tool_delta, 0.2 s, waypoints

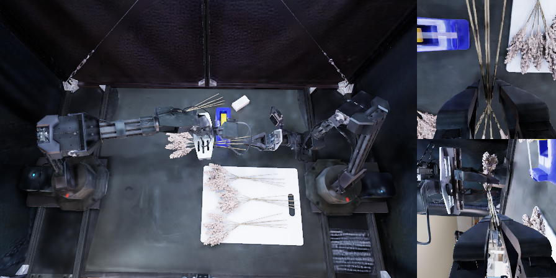R 128 850 300, -100 -3 -3, -3 99 10, 4. L -4 853 292, 24 97 2, 5 0 -100, 16. Camera 971, 0 94 34, 100 0 0

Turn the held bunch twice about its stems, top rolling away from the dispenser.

R499500500500499497496 L502500500499501500539
